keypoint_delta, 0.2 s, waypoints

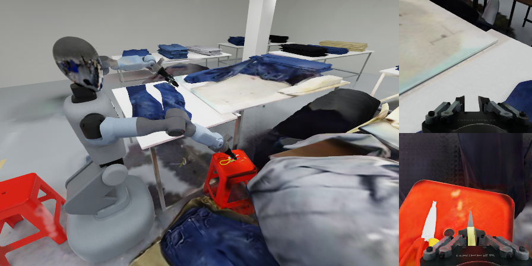R 261 843 952, 56 77 30, 47 0 -88, 12. L -189 466 1455, 74 65 -18, -23 0 -97, 23. Camera 635, 0 55 84, 100 0 0

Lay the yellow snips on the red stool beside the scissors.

R507529500510499487497499507 L500500500499500496501500504
